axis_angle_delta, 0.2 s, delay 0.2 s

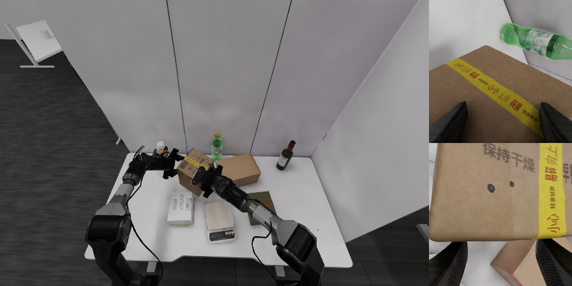R 391 62 221, 58 34 -74, 80 -42 43, 59. L 456 189 228, 47 -59 -66, 59 -35 73, 61. Camera -42 19 956, 66 2 -75, 4 -100 1

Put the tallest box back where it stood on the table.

right position: 6.1 3.7 0.6; rotation: 0.67 -0.45 0.59 8.1; gripper: 6.0
left position: 3.6 -1.3 -2.1; rotation: -0.49 0.79 -0.37 3.9; gripper: 6.0
